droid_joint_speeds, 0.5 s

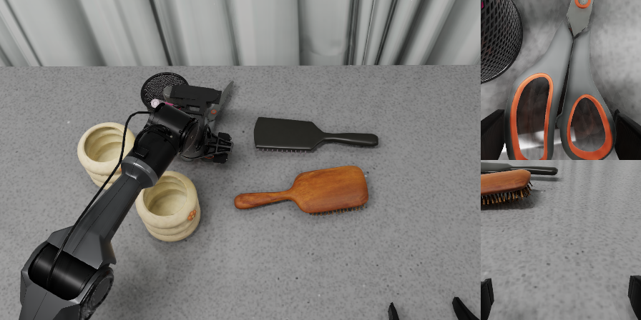R joints 8 -1 0 -6 25 4, 171 -296 41, 94 10 -33, 10 -99 0, 100. L joints -28 124 -116 6 63 -21, 479 81 28, 35 -7 -93, -17 -99 1, 75. Camera -1 -4 861, 48 1 -88, 0 -100 -1

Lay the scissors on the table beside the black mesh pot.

[0.00, 0.00, 0.00, 0.00, 0.00, 0.00, 0.00, 0.00, 0.01, 0.00, 0.00, 0.00, 0.00, 0.66]
